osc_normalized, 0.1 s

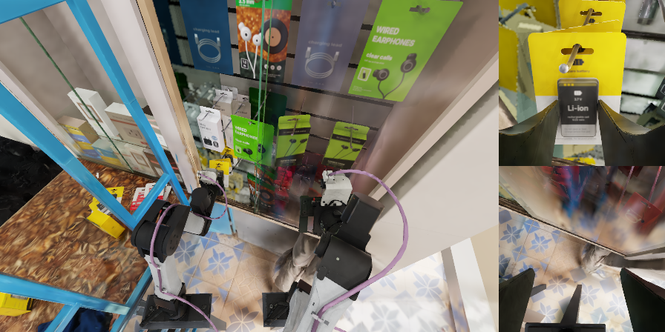R 190 -242 303, 83 2 -56, 1 -100 -1, 87. L 467 88 111, 98 -18 1, -18 -98 -1, 38. Camera -82 -61 866, 62 1 -78, -1 -100 -3

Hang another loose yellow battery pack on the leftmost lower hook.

[0.000, 0.000, 0.000, 0.000, 0.000, 0.000, -1.00, 0.000, 0.000, 0.000, 0.000, 0.000, 0.000, 1.00]
